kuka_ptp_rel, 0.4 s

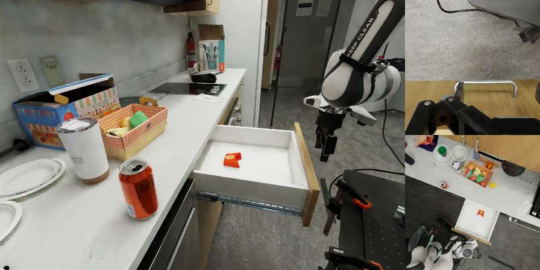R joints -27 3 -11 -162 3 165 -57, 281 -225 140, -1 1 -100, -27 96 1, 88. Camera 294 497 543, 50 -73 -46, -84 -55 -4

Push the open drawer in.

PTP_REL {A1 -0.10, A2 -0.07, A3 -0.08, A4 0.16, A5 -0.96, A6 -0.46, A7 0.75}
